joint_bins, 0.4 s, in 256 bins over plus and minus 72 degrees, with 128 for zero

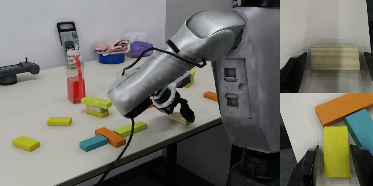R joints -8 -87 45 18 49 -29 51, 192 -256 14, 26 65 -72, 92 -39 -2, 37. L joints -37 50 -50 -29 -24 41 -35, 192 8 20, 1 -70 -72, -100 -3 1, 71. Camera -393 630 386, 73 -60 -34, -63 -77 0

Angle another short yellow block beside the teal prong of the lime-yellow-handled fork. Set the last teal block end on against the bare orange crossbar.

138 101 126 110 155 131 122 140 134 143 158 109 103 148 135 137
